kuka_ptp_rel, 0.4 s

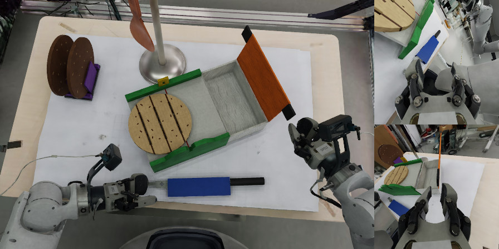R joints -107 -48 94 -122 -34 -7 34, 449 -204 163, 79 53 -30, 47 -85 -24, 21. L joints 116 -63 -91 -109 5 -39 -62, 273 135 92, 23 -93 -29, -57 -37 73, 70. Camera 192 37 906, 31 2 -95, 8 -100 0

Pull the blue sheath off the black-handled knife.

R: GRIP(22.4)
L: PTP_REL {A1 -1.35, A2 0.05, A3 1.93, A4 -6.19, A5 11.40, A6 -3.45, A7 -1.19}
L: GRIP(70.5)
